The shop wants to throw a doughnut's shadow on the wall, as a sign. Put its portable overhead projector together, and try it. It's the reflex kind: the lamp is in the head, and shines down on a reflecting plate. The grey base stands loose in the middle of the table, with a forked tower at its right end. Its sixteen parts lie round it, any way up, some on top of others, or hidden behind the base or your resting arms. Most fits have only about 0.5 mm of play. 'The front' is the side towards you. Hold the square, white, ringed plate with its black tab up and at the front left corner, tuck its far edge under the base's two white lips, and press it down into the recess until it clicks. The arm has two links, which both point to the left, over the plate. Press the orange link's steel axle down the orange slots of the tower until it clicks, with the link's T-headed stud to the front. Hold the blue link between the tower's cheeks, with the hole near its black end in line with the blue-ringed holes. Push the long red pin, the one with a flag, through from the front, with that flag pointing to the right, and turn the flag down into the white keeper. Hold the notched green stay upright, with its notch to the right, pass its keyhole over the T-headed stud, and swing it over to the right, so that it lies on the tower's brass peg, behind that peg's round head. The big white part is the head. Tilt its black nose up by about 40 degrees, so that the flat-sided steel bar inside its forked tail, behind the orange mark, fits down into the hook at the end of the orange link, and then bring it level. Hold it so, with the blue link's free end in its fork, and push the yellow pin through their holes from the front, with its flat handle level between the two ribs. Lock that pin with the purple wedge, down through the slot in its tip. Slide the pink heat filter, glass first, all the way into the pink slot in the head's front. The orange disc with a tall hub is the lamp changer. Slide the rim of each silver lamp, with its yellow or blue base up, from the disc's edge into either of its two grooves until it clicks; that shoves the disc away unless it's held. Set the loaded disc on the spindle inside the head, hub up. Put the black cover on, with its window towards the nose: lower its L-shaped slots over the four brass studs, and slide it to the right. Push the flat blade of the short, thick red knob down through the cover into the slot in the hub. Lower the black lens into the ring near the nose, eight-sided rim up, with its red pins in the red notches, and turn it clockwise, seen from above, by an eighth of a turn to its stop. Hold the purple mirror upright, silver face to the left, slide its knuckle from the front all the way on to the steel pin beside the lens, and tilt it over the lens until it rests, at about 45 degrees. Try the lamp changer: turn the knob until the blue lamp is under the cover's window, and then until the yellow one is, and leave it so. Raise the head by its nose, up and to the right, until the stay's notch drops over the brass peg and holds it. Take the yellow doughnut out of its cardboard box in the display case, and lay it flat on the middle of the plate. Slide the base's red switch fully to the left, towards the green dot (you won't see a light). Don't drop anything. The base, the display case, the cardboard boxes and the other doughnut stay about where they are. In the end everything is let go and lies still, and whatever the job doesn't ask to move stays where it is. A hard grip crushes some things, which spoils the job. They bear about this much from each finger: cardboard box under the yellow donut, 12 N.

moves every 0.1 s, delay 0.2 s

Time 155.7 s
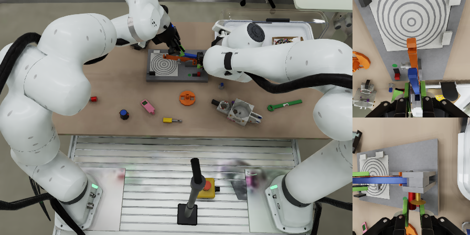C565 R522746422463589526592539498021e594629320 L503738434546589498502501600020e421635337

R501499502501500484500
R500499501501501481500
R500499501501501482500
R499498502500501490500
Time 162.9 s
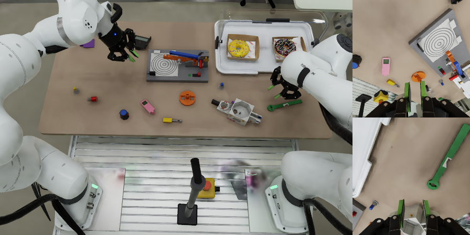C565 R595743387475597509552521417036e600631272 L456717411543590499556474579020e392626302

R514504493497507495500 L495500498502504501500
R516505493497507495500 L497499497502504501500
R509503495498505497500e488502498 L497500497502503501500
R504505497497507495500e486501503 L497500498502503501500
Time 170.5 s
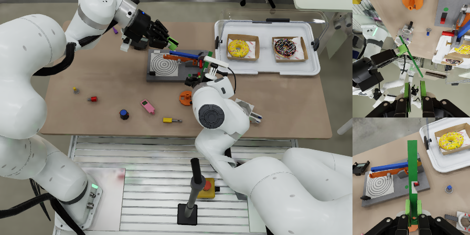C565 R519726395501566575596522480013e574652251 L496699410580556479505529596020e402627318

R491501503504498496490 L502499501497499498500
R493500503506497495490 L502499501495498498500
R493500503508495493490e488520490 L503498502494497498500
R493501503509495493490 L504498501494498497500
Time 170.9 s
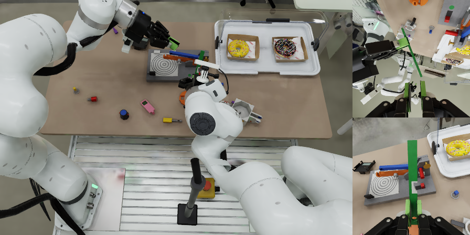C565 R514726395501560580598516487013e570656249 L497698410582552478504534594020e402627318

R494501502508496493490 L504498501495498497500
R493499503507496493490 L503498501495498497500
R493499503508496492490 L503498501494498498500
R495501503506497494490 L503499501495499498500
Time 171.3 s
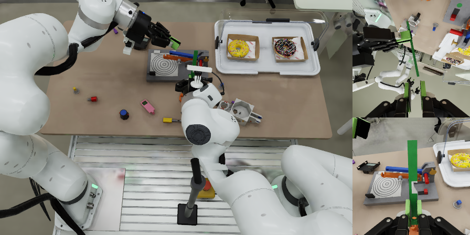C565 R511726396501551586600507495013e566664246 L498698411585548477501541591020e403627319

R499501502503499498490 L502499502
hold
hold
hold
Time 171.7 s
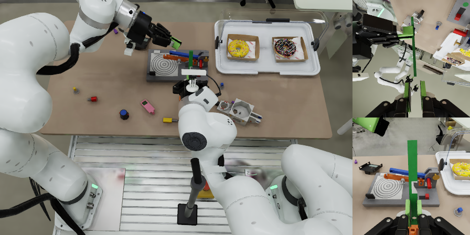C565 R509726396501545589600501499013e564669243 L499698411586546476501546589020e404627320

hold
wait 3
L510505498
L518509496
L521511496501500500500
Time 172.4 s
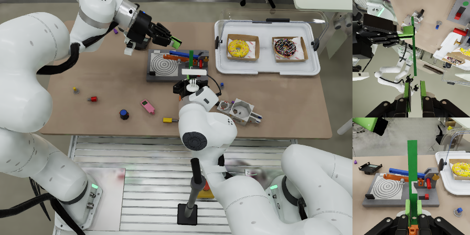C565 R509726396501545589600501499013e564669243 L499697411586545476501546589020e404627321

L511506498
L505503499
L506504498
L510505497
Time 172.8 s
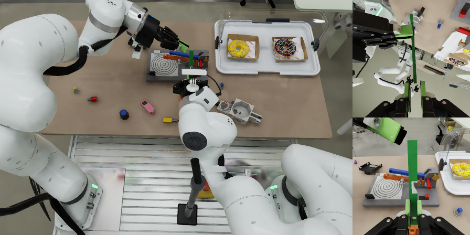C565 R509726396501545589600501499013e564669243 L506701409586545475502545589020e406628322

L509505498
L506504499
L505503499
L507504499
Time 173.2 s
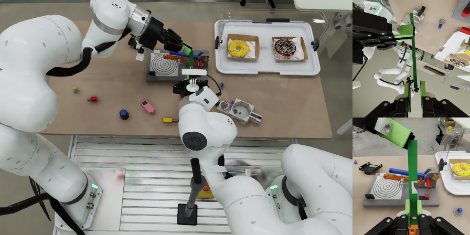C565 R509726396501545589600501499013e564669243 L509702408586545475502545589020e407628323

L507504499
L503502500
L501500500
hold
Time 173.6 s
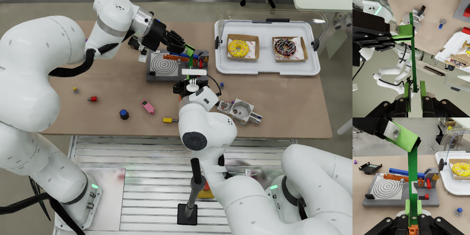C565 R509726397501545589600501499013e564669244 L511704408586545475502545589020e408628323

hold
L499500500500500500480
L499500500500499500480
L499500500500500500482
L500500499500500500492
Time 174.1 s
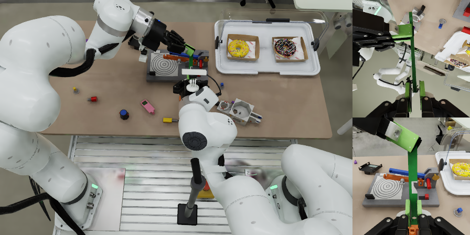C565 R509726397501545589600501499013e564669243 L511703408586545476502545589013e408628323

L500500499500500500494
L500500499500500500494
R500500500500500500514 L500500499500500500494
R500500500500500500514
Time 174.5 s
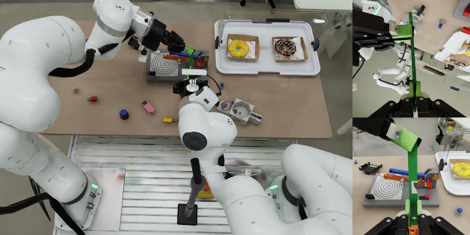C565 R509726397501545589600501499013e564669243 L511703408586545476501545589006e408628323

R500500500500500500514
R500500500500500500506
hold
hold
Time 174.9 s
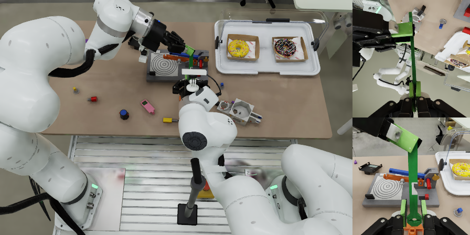C565 R509726397501545589600501499027e564669243 L511703407586545476501545589006e408628323

hold
R500497492 L494497502
R500493485 L488494504
R501488474 L481493508503500500494
R503485469 L478494511506500500494
R507496476497497494500 L483504511507500500494
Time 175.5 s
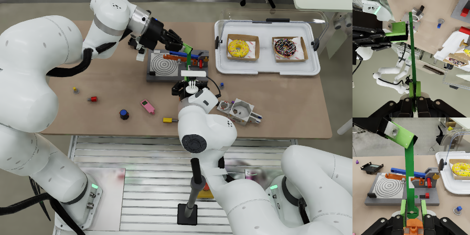C565 R509724392500545589600501499027e568669240 L507702410586545477501544590006e407628322

R510507486494494489500 L487513509507501500494
R510516502492491487500 L493520508507501500494
R507517510492489487500 L495519509507500500494
R506519512492489487500 L497518508506500500494
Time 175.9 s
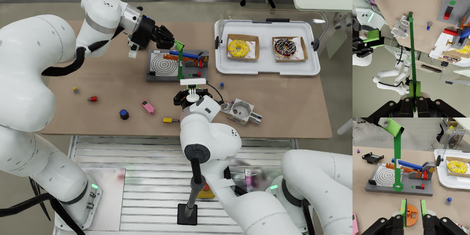C565 R511724384500550587599490505027e576666238 L501704413586547481502535594006e405628322

R507519512492489487500 L498518507506500500494
R505518510492488487500 L500513508507500499494
R506518511493487488500 L500508509509499499494
R506517510493487488500 L501503507509500500494
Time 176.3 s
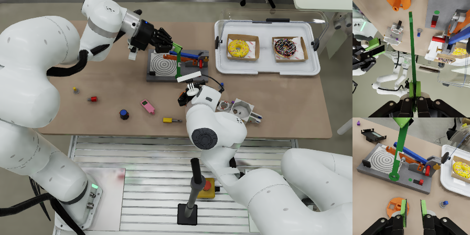C565 R514732389498560580593473523027e575653249 L500712417586548485502526597006e407628324

R505515509494488489500 L501503506507500501494
R502508504495492494500 L501502503504500500494
R500504503496491493500 L500502504505500500494
R501505501494487490500 L501502504506500500494
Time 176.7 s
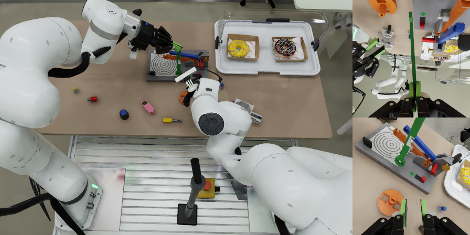C565 R516738393495568573583462541027e575643261 L500713420586550491502515599006e407628324

R501506501492486489500 L501502505506500500494
R502506503492485490500 L501501504505500500494
R501505501494485490500 L500501504504500500494
R502506500494485490500 L501501503504500500494
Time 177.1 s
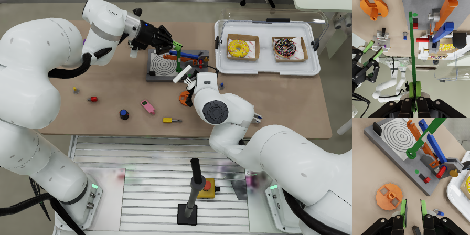C565 R516740394491576565565455561027e580636273 L500714422586550495502506600006e407628324

R502505501494485491500 L501501502503500500494
R501505502493484491500 L501501502503500500494
R502506501493484492500
R502506501494484492500 L501500501
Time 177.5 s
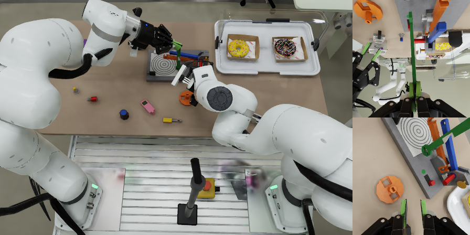C565 R517742395488582556543454577027e586630284 L500714423586550497502501600006e408628324

R501504500497490495500
R501502499498497499500
R500501498
R501501499
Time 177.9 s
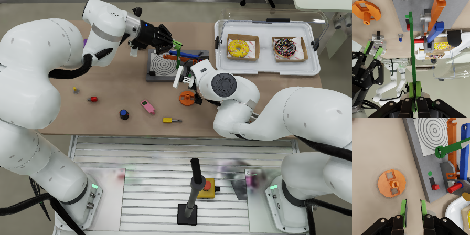C565 R517743395486586550529456585027e591627291 L500714423586550498502501600006e408628324

R501502499
R501502499
R501502499
hold
hold
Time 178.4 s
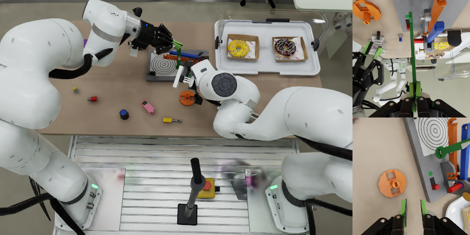C565 R518743395486586549529456585027e591627291 L500715423586550498502501600006e408628324

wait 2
L500500503
L500501505501500499494
L500501506
L499500506
L499498506
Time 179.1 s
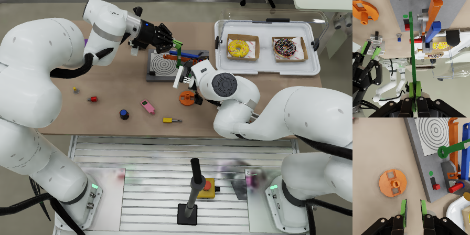C565 R517743395486586549529456585027e591627292 L501715424587550498502500600006e408628325

L499499506
L499501505
L499500506
L499499507
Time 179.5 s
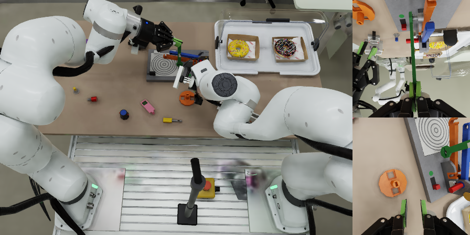C565 R518743395486586549529456585027e591627292 L501715427587549498502500600006e409629327

L499499507
L498499505
L498499503
L498499503
